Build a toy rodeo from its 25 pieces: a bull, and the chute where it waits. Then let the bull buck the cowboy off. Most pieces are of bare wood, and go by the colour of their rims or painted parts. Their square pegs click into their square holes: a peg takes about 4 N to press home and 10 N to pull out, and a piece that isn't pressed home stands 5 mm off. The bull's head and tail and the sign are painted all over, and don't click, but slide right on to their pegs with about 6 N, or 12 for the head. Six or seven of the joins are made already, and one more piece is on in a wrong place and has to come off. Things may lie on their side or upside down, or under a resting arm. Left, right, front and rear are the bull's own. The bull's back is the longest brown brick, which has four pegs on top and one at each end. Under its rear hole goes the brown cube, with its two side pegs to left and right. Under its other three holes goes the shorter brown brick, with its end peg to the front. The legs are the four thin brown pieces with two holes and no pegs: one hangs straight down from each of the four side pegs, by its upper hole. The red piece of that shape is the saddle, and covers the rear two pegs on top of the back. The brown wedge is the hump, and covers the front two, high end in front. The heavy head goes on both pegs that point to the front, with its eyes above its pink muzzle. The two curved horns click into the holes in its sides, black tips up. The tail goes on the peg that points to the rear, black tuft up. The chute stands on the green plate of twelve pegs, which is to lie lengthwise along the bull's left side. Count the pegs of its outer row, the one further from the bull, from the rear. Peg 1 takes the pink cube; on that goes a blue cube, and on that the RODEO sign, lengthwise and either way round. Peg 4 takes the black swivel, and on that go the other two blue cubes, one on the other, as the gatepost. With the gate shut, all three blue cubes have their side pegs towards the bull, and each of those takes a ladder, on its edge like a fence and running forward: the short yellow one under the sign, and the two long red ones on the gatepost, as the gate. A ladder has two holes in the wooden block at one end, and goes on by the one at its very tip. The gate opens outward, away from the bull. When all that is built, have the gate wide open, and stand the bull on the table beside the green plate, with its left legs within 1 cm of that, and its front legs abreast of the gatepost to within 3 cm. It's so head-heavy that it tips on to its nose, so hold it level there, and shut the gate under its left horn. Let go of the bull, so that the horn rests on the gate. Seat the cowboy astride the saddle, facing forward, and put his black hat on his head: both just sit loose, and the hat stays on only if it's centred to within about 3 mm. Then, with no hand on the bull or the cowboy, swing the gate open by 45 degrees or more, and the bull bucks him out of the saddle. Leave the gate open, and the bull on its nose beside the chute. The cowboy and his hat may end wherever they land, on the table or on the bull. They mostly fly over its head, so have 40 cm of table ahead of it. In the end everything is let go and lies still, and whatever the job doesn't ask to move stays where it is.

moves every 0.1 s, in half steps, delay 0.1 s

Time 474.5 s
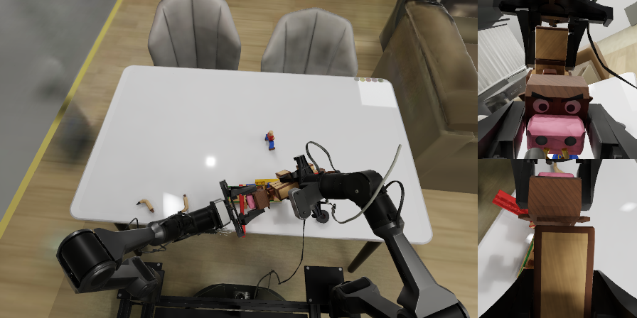C560 R530675328445577532467444576031 L514682324594491533533554422044

R503506503 L495464488507504485490
R500506503 L496468489506504487490
L497476492505502491490
L498486496
L500494497
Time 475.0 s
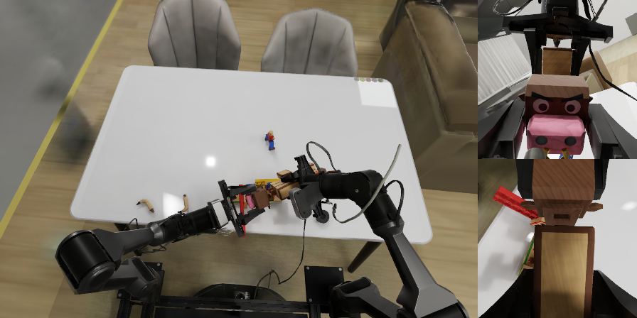C560 R531676329445577532466445576031 L514678322594485531534554423044

hold
hold
hold
hold
hold
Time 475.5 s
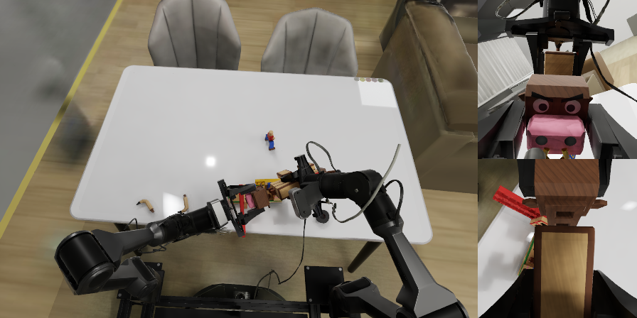C560 R531676329445577532466445576031 L513677322593484532535554423044

L507494498
L515490497499504502490
L516490500
L515494505
L511500502
L511502502
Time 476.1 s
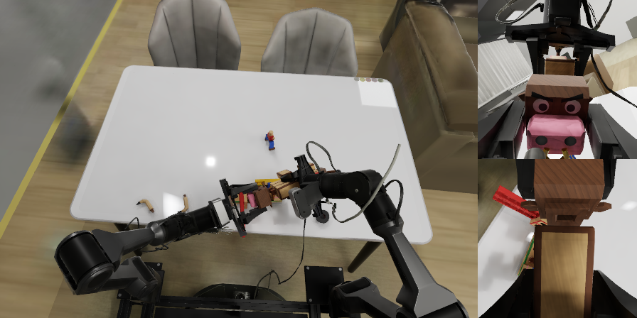C560 R531676329445577532466445576031 L515675322594483531535553423044

L511504502
L511502502
L509502505
L508500507
L505500510
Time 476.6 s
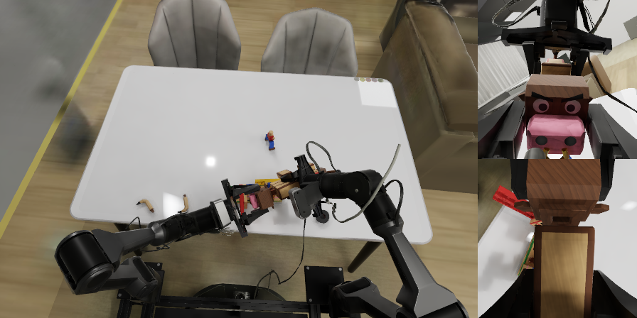C560 R531676329445577532466445576031 L516675321594483530534554423044

L502500513
L502502513
L504506511
L506508508
L507510504
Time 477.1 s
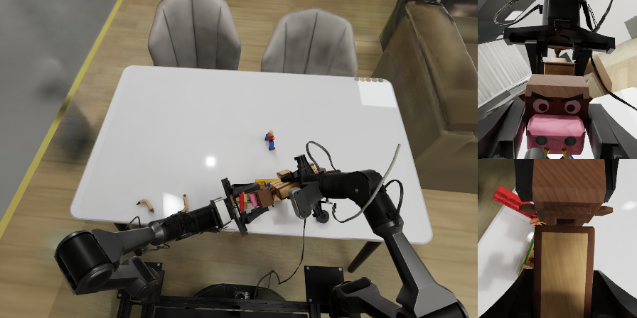C560 R531676329445577532466445576031 L516675322594484530534553423044

L508508499
L507504498
L506500500
L506498502
L503500505
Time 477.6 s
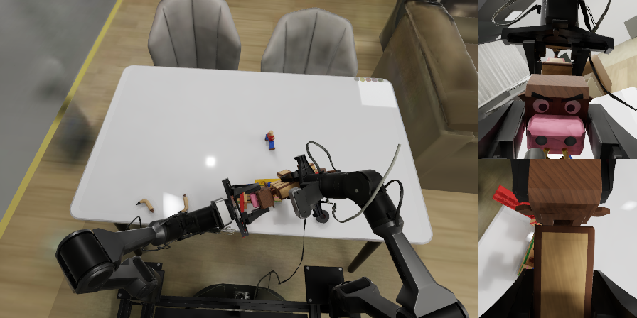C560 R531676329445577532466445576031 L516675322594484530534554423044

L502498510
L502500510
L502502510
L505502507
L506504505
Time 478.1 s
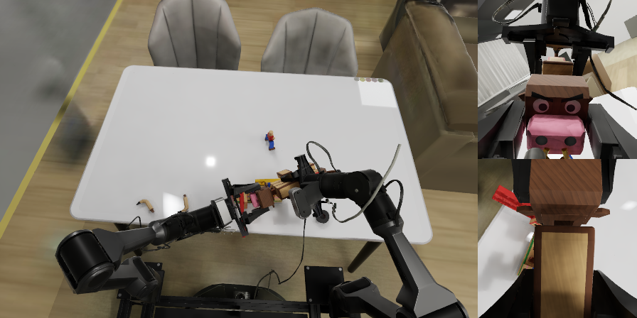C560 R531676329445577532467444576031 L516675322594484530534553423044

L509502502
L509502502
L507502504
L507502504
L506502505
L506502505
L507502504
L507502504
L505502504
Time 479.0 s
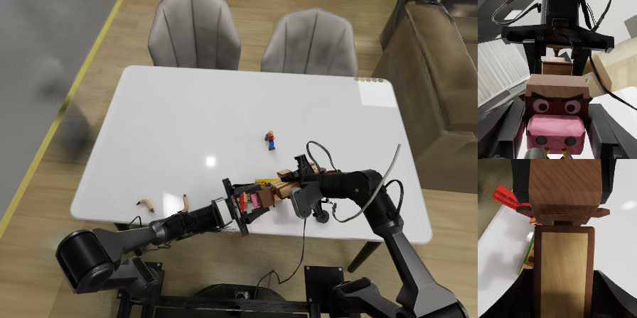C560 R531676329446577533467444576031 L517675322594484530534554423044

L503502503
hold
R498500496
R498500496
R498500496
R498500496
R497500497 L493500496
R497498497 L487498494
L481498492501500498490
L478496489
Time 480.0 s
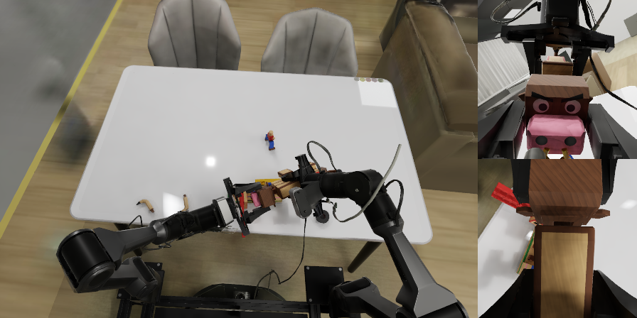C560 R532676329446577533466444576031 L517675322594485530534554423044

L478496489
L480502493
R506500502 L483508496
R506500502 L484510497500500500490
R504500501 L488508495
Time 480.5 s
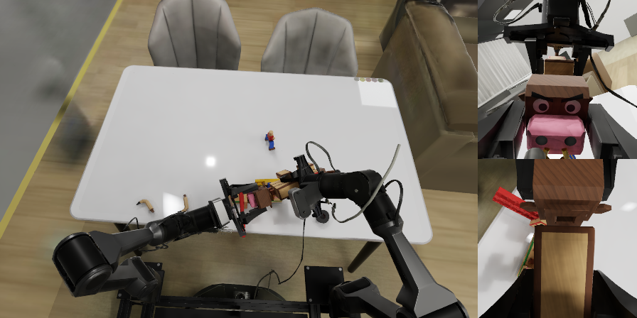C560 R531676329445577532466444576031 L515675322594484530534554423044

L491506495
L491504495
L491504495
L491504495
L493502496
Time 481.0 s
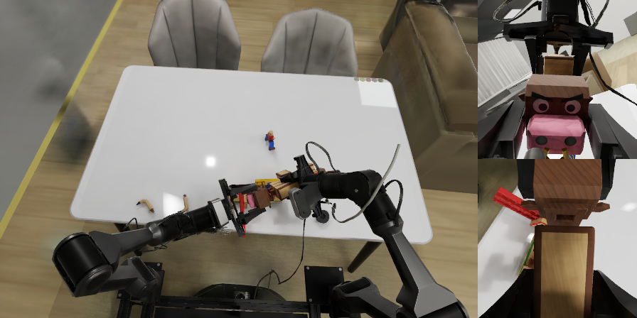C560 R531676329445577532466445576031 L514676322594485530533554423044

L495498496
L497496497
hold
hold
hold
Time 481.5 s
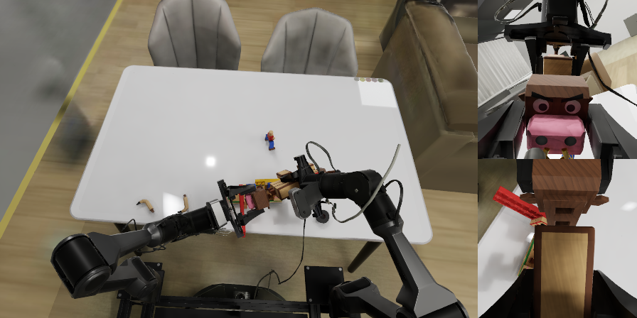C560 R531676329445577532466445576031 L513676321594484530534554423044

hold
L503498500
L503494500
L506496502
L509500508500496503490
L512500508
L513500509
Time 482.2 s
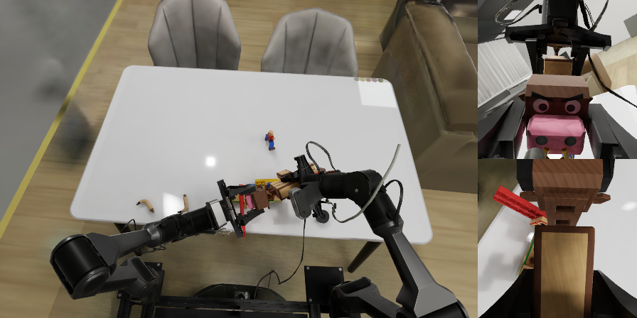C560 R531676329445577532466445576031 L513676321594484530534554423044

L514498512
L514498512
L513502509
L513506509
L512506508
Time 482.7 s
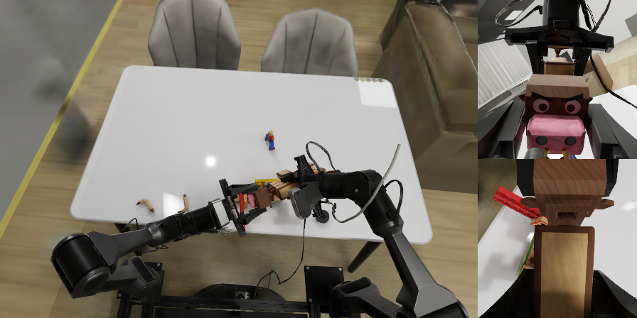C560 R531676329445577532466445576031 L515675322594484531534555424044

L512502508
L510498506
L509498508
L508498509
L505498512
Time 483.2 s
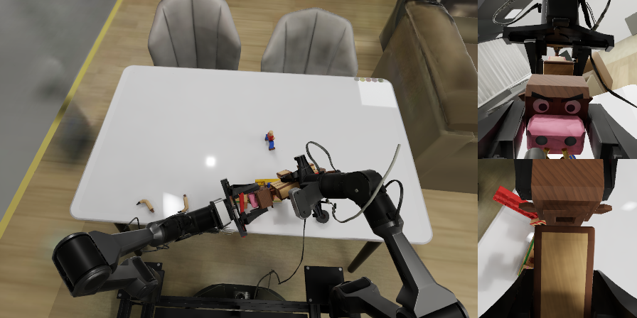C560 R531676329445577532466445576031 L515675322594485531534555424044

L505500512
L505504512
L506508508
L509510502
L508504499
